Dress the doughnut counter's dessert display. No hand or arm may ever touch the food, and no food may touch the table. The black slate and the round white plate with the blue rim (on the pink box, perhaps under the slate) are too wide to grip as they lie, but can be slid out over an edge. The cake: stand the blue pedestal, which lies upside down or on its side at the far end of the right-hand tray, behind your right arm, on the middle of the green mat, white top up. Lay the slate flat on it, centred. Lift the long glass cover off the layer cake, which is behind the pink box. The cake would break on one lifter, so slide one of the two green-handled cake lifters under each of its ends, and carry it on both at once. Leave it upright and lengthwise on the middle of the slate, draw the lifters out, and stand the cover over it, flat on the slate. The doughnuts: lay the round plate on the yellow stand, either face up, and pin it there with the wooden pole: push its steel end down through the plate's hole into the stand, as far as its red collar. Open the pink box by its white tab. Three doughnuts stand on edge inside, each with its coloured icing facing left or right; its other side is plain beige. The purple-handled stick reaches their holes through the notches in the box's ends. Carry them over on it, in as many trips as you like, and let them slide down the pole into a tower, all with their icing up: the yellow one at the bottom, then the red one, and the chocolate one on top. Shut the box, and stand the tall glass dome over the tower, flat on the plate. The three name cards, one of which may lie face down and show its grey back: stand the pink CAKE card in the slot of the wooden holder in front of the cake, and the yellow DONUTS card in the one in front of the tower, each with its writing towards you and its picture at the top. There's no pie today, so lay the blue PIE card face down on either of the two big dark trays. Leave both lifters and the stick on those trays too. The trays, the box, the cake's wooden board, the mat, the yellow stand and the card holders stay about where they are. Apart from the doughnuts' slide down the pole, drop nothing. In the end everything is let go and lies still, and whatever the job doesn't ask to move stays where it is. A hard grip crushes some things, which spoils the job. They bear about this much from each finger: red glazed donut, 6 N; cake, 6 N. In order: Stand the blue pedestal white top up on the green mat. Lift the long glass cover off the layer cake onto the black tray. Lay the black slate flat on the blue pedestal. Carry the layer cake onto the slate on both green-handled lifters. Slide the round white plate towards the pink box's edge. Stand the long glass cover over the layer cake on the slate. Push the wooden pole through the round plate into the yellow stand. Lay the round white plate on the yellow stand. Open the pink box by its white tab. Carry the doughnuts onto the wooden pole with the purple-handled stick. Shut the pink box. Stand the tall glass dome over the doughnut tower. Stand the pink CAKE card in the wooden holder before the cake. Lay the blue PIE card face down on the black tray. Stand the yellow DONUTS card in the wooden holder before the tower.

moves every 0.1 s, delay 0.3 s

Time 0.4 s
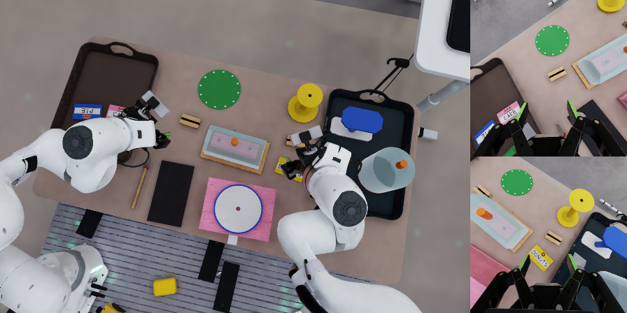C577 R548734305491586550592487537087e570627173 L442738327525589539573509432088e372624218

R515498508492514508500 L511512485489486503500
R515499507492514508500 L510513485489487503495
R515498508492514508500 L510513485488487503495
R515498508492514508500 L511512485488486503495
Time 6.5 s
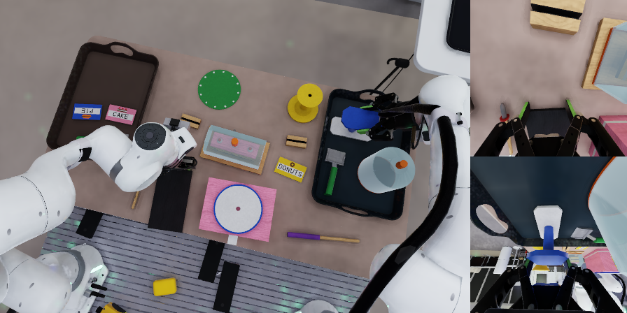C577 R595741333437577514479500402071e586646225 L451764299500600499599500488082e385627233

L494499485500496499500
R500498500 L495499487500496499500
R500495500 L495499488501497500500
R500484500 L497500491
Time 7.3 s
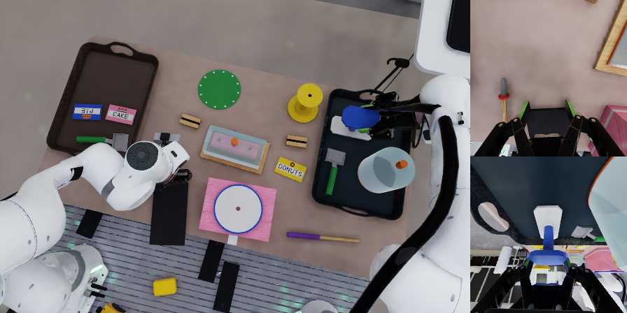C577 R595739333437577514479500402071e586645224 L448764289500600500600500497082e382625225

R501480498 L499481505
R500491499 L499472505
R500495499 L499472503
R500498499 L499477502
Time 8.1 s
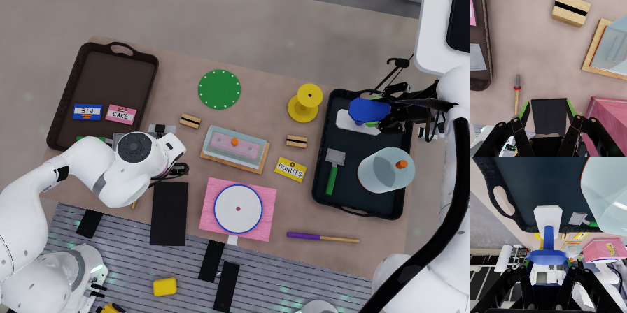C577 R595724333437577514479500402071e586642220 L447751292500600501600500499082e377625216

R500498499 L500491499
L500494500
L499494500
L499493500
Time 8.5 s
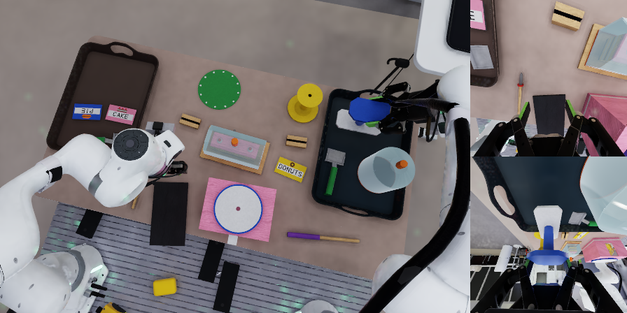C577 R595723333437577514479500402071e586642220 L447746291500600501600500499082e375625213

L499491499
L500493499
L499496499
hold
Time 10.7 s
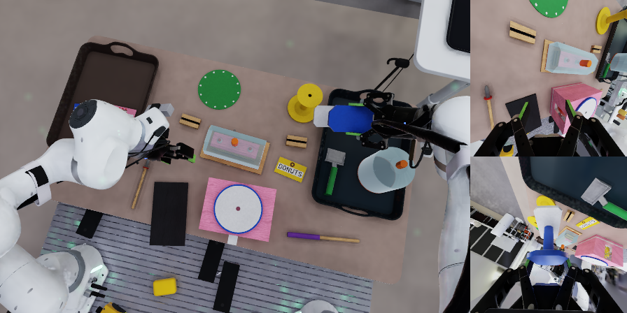C577 R573706322427561530498542409071e578630196 L464731298547588491588453496082e370624216

R468500486517493504490 L523486511496502480500
R470500485517494503490 L521490512497502482500
R472499487516494502490 L524487510497502482500
R471500488516494502490 L523486510497502482500
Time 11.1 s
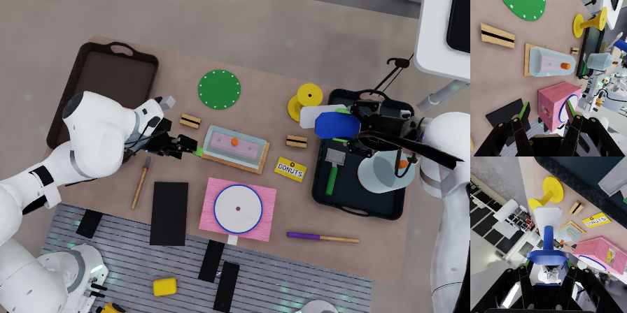C577 R563705318422553534504558419071e576628189 L471727301564576486576435496082e371624221

R470499487516494503490 L521488511496502481500
R471499487516494503490 L521488511496502481500
R471500487516493503490 L522488511497502482500
R470499487516493503490 L522487511497502482500
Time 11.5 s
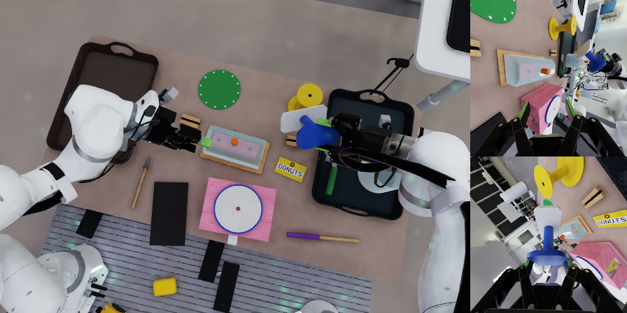C577 R552704312418543537508574434071e574627182 L479721305579558482558419497082e374625227

R471499487516493503490 L521487510497502482500
R471499486516494503490 L520488511497502482500
R483499492509497502490 L512494507498501490500
R486500493508497501490 L511495506498501491500
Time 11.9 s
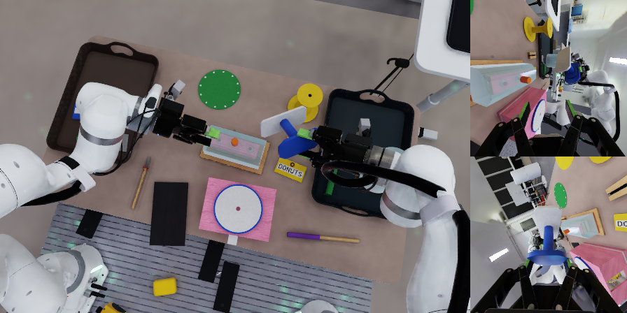C577 R537704305411528536511590457071e573627178 L489714309593530476531405501082e381627237

R485498494511496501490 L511491505498501489500
R481499491510496502490 L513493507497501489500
R490502496505498501490 L508500506499501495500
R493499497504498501490 L506496503499501495500
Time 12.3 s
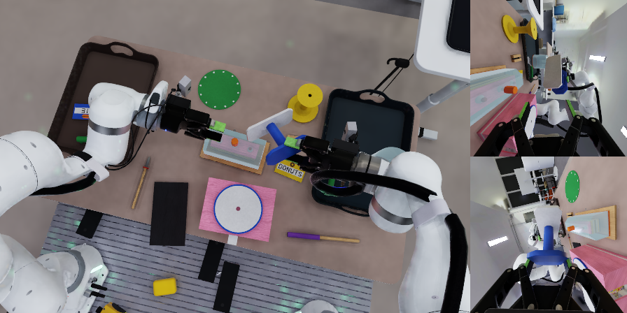C577 R529704301408520534511596474071e573627177 L495710312596511474512401503082e386630244

R492498497505498501490 L505495502499501494500
R490500497505498501490 L506499503499501494500
R492501498504499501490 L507500504499501496500
R493500499504499501490 L506497503499500497500
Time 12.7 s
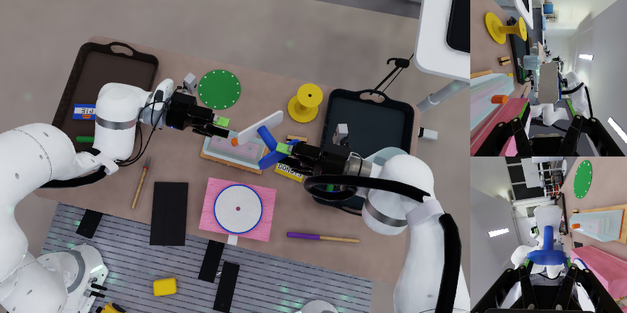C577 R524703298406515531510598483071e573627177 L498708314596500472502400505082e389632248

R496501499 L503498502
R495501499502499501490 L503499501499500497500
R494500499503499501490 L504499502499501496500
R494501499503499501490 L504501503499501497500
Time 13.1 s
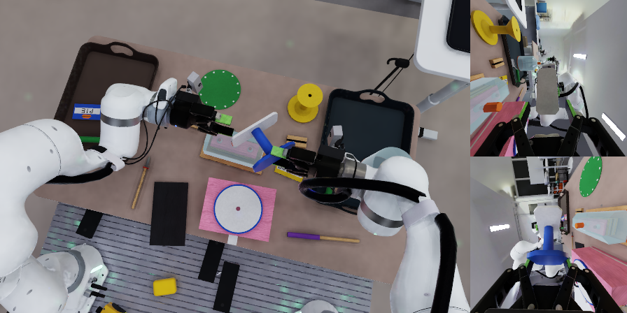C577 R521703297405512530509599489071e573627178 L500707315596494472496400506082e392634251

R497501500 L502501502
hold
hold
hold
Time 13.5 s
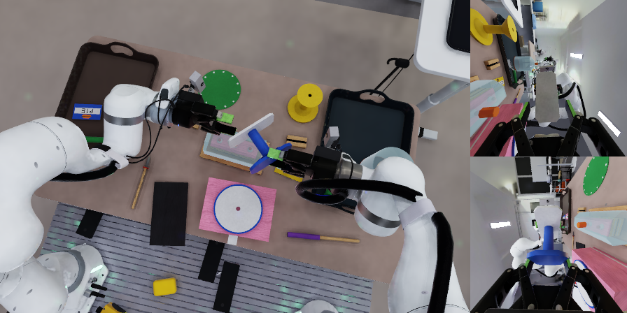C577 R519704296405510529509599492071e573627178 L502706315595490471492401507082e393636253

hold
hold
hold
L503501499
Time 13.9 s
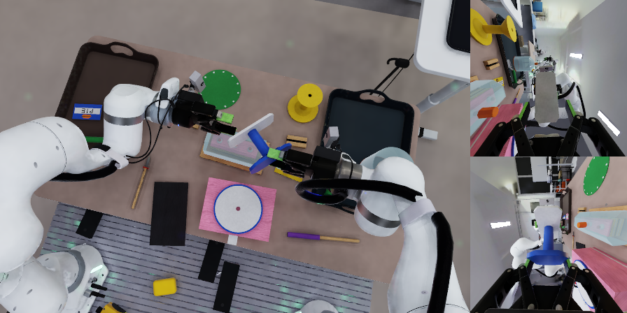C577 R519704296405510529508599493071e573627178 L502706315595490471492401507082e393636253

L505501498
L510501496499500500500
L514500496
L516501496499501500500
L514500497
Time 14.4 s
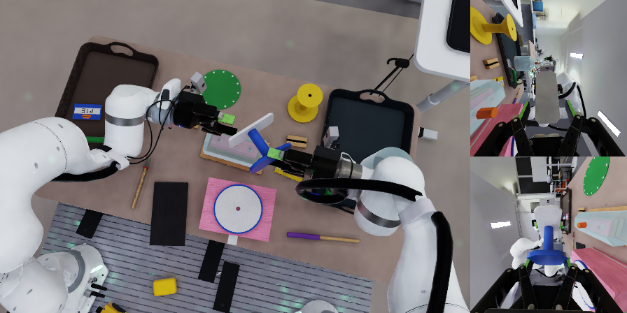C577 R519704296405510529508599493071e573627178 L503706315595490471492401507082e393636253

L511500499
L507500499
L506500499
L506500499
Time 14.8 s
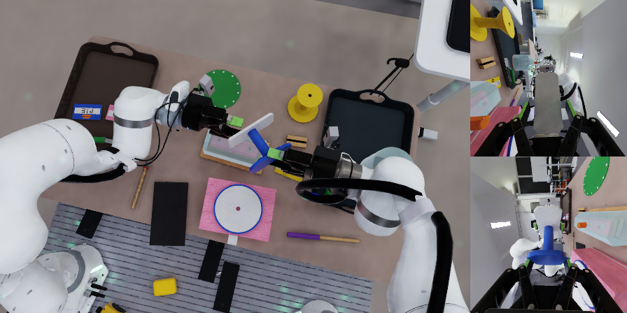C577 R519704296405510529508599493071e573627178 L508706313595490470492401509082e395636253

L508500499
L508500499
L506500500
L505499500
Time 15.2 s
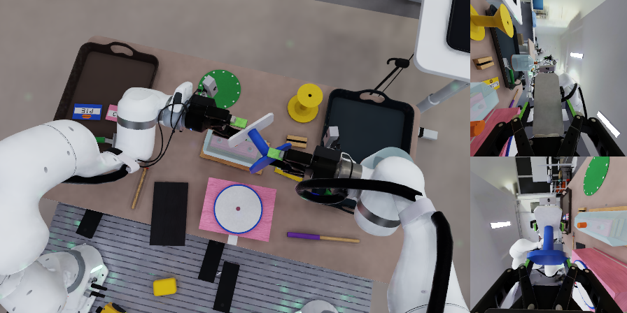C577 R519704296405510529508599493071e573627178 L511706312595490470492401509082e396637253

L504500500
L502500500
L500501501499499500460
L500500501499499500460
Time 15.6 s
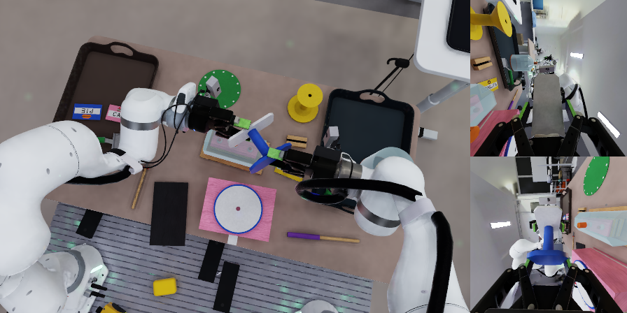C577 R519704296405510529508599493071e573627178 L513706311595490470492401509082e396637253

L500500500500500499460
L501499500500500499460
L501500500500500500460
L501500500500500500460
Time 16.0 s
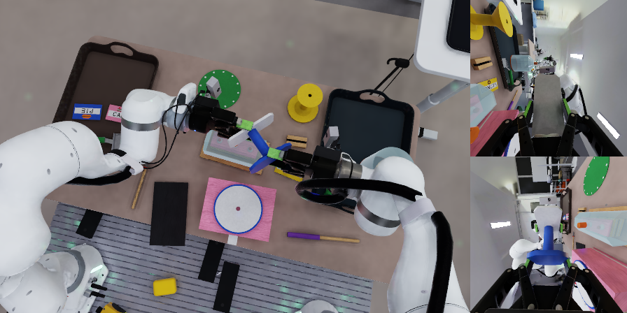C577 R519704296405510529508599493071e573627178 L513706311595490471492401509066e396637253

L501500500500500500460
hold
hold
hold
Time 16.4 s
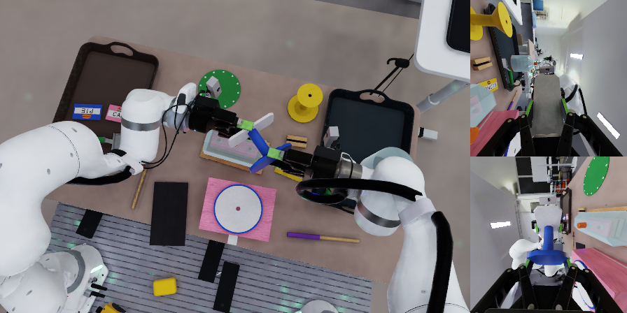C577 R519704296405510529508599493071e573627178 L513706312595490471492401509063e396637253

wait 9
R499500500500500500517
R500500500500500500517
R499500500500500500517
R501501500500500499511
R504502499 L497499502
R506501498 L498499500
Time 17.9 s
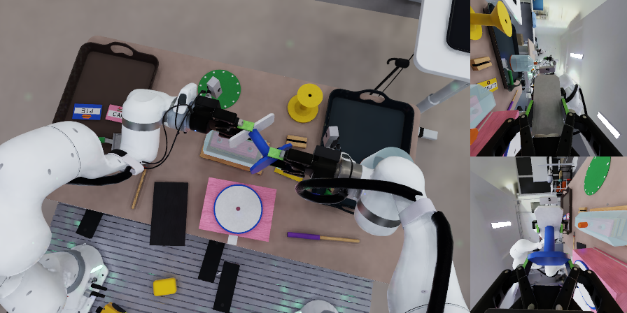C577 R519703296405509529508599493077e573627178 L513706311595490471492401509063e397637253

R512499496
R516498494
R520497492
R518498493
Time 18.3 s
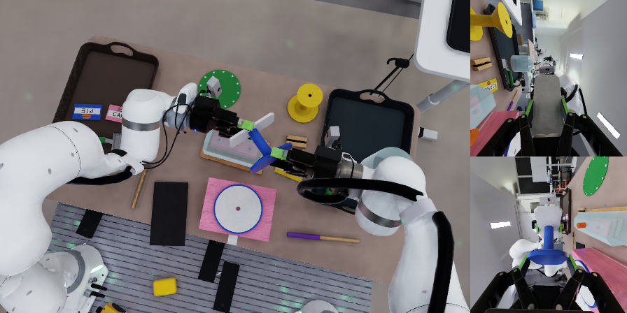C577 R520704296405510529508599493087e573627178 L513706312595489471492401509063e397637253

R514498494
R507499496
R507499496
R508500496
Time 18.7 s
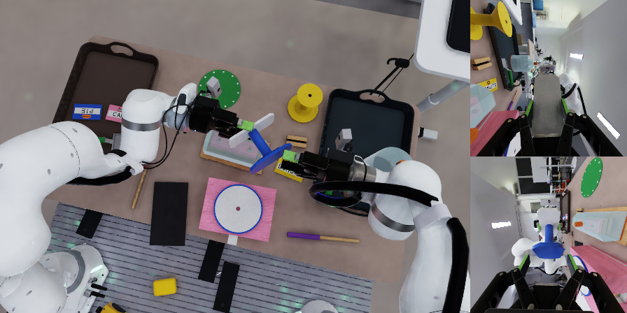C577 R527703294405510529508599493087e574627176 L513706311595490471492401509063e396637253

R510499496
R508499496
R505499496
R506499496
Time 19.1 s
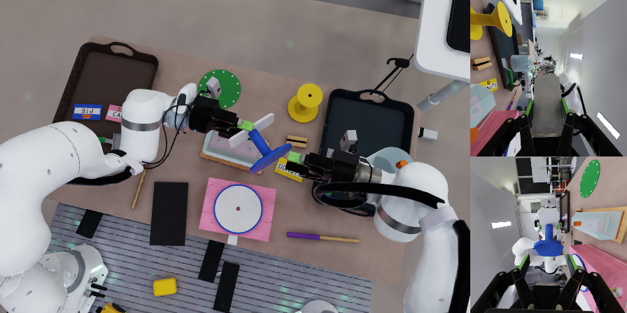C577 R530702293405510529508599493087e574627176 L513706311595490471492401509063e396637253

R507499496
R506500497
R502500498
hold
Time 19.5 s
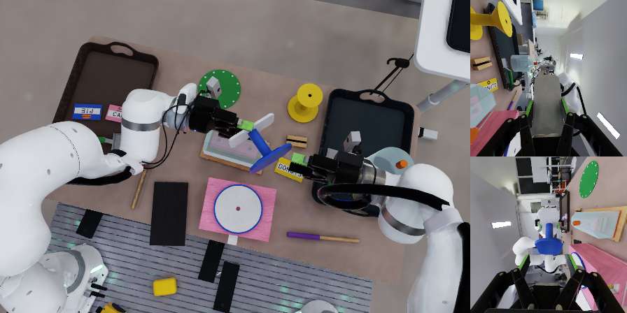C577 R533702293405510529508599493087e574627175 L513706311595490471492401509063e396637253

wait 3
R499501500501499498500 L499500503502501500490
R498502501502497497500 L498500505504502500490
R495504504505495494500 L496500511509503501490
R493507506507493492500 L494502514512504502490
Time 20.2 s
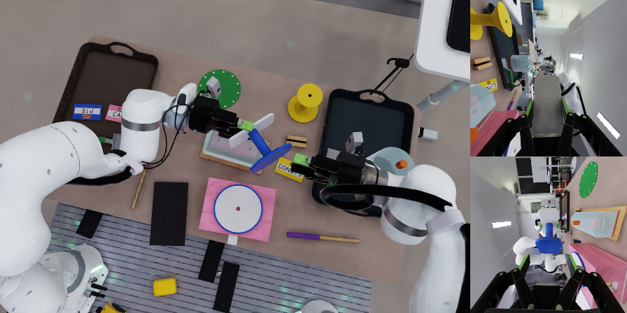C577 R533702292405510529508599493087e574627175 L513706311595490471492401509063e396637253

R491509508508492490495 L492502518514505503490
R490509508509491489494 L492502520516506503490
R489509509509490489493 L492502521517506503490
R489510509509490489500 L492501521517507503490
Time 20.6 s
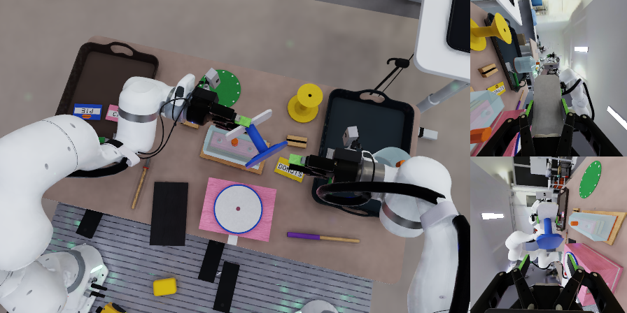C577 R531704293404517522518598503087e574627178 L511706316594497466495400495063e396638255

R490510509509490488495 L491502520517507504490
R490510508509490488500 L491502521517506504490
R490509508509490488500 L492502521516506503490
R491510509509490489500 L492502520516506503490
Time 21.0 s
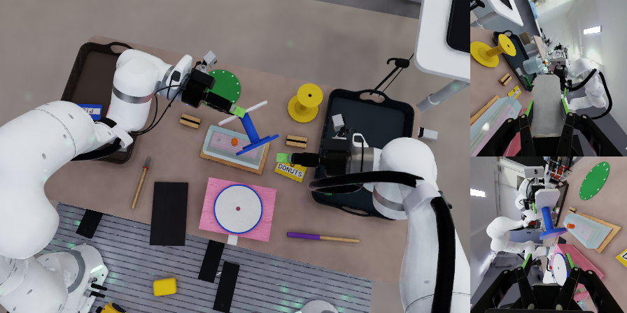C577 R527707296405529513531593518078e574627183 L507706323591509459498404473063e397640258

R490510509509490489495 L492502520517506503490
R490509509510491489495 L491502521517506503490
R490510509510491488494 L492502521517506504490
R490510508509490488500 L492503521517506504490
